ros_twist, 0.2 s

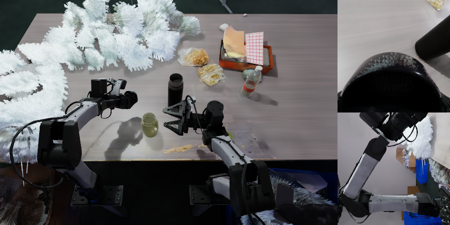R 238 -45 240, 13 99 -2, -7 -1 -100, 94. L 411 127 131, 53 -61 -59, -45 -79 42, 68. Camera -171 -45 912, 54 -1 -84, -1 -100 1

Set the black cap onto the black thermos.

right_twist: {linear: {x: -0.002, y: 0.002, z: -0.008}, angular: {x: -0.01, y: 0.02, z: 0.00}}
right_gripper: {position: 0.094}
left_twist: {linear: {x: -0.156, y: -0.142, z: 0.092}, angular: {x: -0.34, y: -0.63, z: -0.67}}
left_gripper: {position: 0.027}
